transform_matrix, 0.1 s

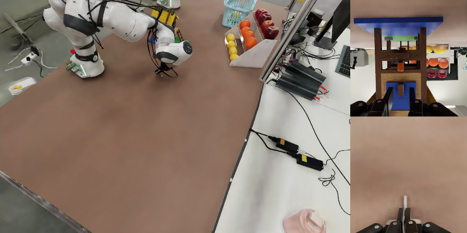R 361 -333 15, -57 12 -81, 21 98 0, 4. L 64 9 122, 99 9 -11, -9 100 3, 27. Camera 861 -1141 862, -23 53 -82, 88 47 6
right matrix: -0.797 0.209 -0.567 0.361 0.168 0.978 0.124 -0.333 0.581 0.003 -0.814 0.015; gripper: 0.004
left matrix: -0.110 -0.088 0.990 0.064 0.016 0.996 0.090 0.009 -0.994 0.026 -0.108 0.122; gripper: 0.027

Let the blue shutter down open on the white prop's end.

right matrix: -0.794 0.204 -0.572 0.361 0.160 0.979 0.127 -0.332 0.586 0.009 -0.810 0.013; gripper: 0.000
left matrix: -0.097 -0.069 0.993 0.068 -0.004 0.998 0.069 0.005 -0.995 0.003 -0.098 0.125; gripper: 0.028
